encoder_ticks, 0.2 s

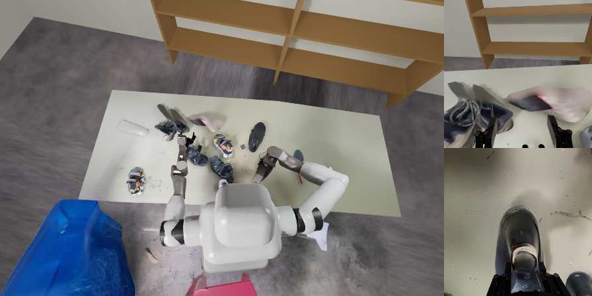R joints 45 51 -83 -94 -32 -4 65, 329 -229 101, -1 0 -100, 64 77 0, 36. L joints -3 14 12 -76 -11 3 -1, 578 235 196, 95 -14 -28, -16 -99 -4, 70. Camera -2 49 1435, 35 -2 -94, -9 -100 -2
2563,2631,1100,982,1678,2005,2791,36,2017,2208,2184,1184,1923,2080,2042,70

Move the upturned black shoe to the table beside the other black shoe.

2588,2612,1108,1054,1685,1936,2780,0,2017,2208,2184,1184,1923,2080,2042,70
